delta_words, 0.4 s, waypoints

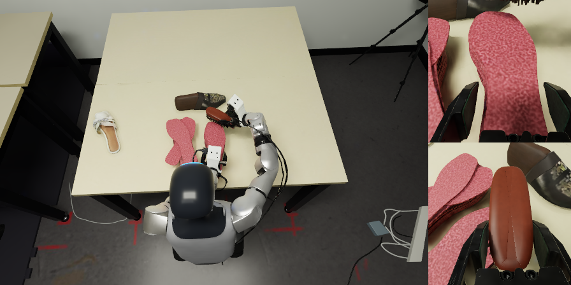R 27 886 573, -74 52 43, 54 6 84, 43. L -6 943 437, 11 44 89, 99 4 -14, 69. Camera 1031, -1 89 46, 100 1 0

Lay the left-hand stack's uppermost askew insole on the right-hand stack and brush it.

R right 35 up 2 near 20 ccw 3 tipright 2 close 43 L left 3 up 23 away 11 tipaway 0 open 1
